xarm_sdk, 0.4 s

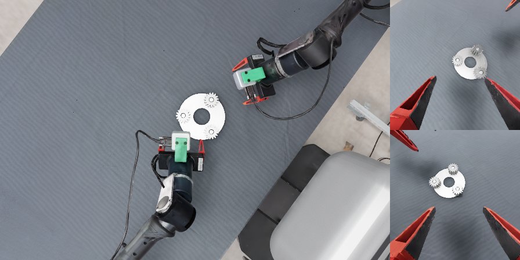R 338 -176 124, 38 51 -77, 80 -59 0, 86. L 378 37 128, 35 -54 -76, -84 -55 0, 87. Camera 347 30 1037, 3 -4 -100, -81 -58 0
right.set_servo_cartesian([338.2, -176.4, 124.3, 179.9, -39.9, 53.6])
right.set_gripper_position(834)
left.set_servo_cartesian([378.1, 37.4, 128.4, 179.7, -40.2, -56.5])
left.set_gripper_position(843)

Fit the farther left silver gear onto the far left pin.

right.set_servo_cartesian([338.6, -178.8, 124.0, 179.8, -40.1, 53.9])
right.set_gripper_position(849)
left.set_servo_cartesian([378.8, 38.8, 128.8, 179.7, -40.2, -56.2])
left.set_gripper_position(850)
